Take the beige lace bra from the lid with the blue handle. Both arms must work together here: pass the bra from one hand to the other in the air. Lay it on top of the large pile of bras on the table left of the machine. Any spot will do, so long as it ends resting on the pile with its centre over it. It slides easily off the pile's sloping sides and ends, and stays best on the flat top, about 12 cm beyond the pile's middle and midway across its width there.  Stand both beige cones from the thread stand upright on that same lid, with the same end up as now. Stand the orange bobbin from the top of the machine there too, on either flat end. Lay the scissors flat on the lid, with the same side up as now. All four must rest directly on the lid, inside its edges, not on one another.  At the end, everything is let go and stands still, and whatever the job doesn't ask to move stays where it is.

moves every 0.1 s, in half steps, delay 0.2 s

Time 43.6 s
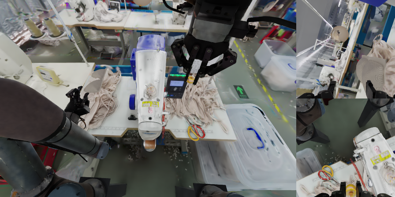C555 R527556310501600500411500546018 L401627364497511599526596491050

R504506508
R511518527
R529538559
R552566594
R580596628
R614626656
R653658676
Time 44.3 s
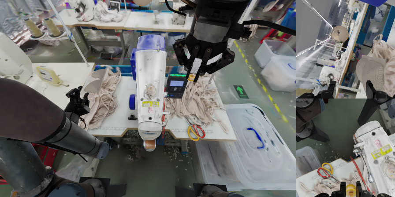C555 R531560318500600501411500546018 L401627364497511599526596491050

R628632640
R661654641
R697680635
R665648605
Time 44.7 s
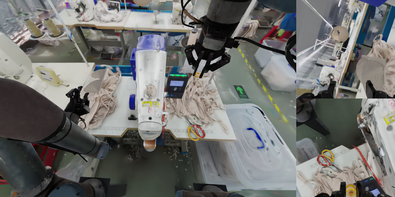C555 R547577337501600501411500546018 L401627364497511599526596491050

R707680599
R657636565
R703674557
R658634536
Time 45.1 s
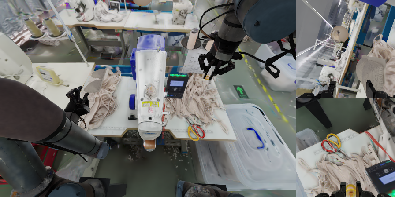C555 R569596351501600501411500546018 L401627364497511599526596491050

R706676522
R658638511
R708680489
R659640485
